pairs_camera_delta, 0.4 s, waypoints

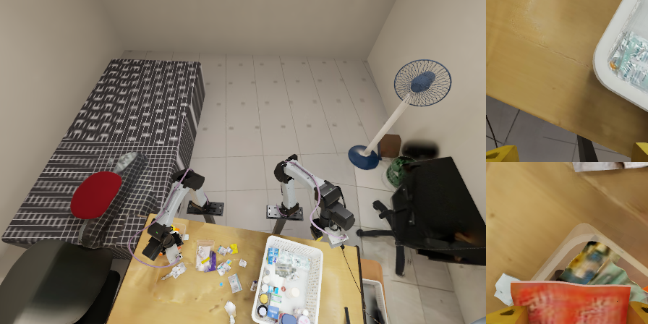R -340 419 1130, 3 58 82, -86 43 -27, 46. L 352 319 988, 11 83 55, -96 23 -15, 55. Camera 1269, 0 -54 -84

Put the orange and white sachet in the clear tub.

R: position x=-20 y=-17 z=+18 rotation rx=-0.3 ry=-0.8 rz=-2.2 grip=-4 | L: position x=-1 y=+0 z=-1 rotation rx=+0.0 ry=+0.1 rz=+0.1 grip=+1
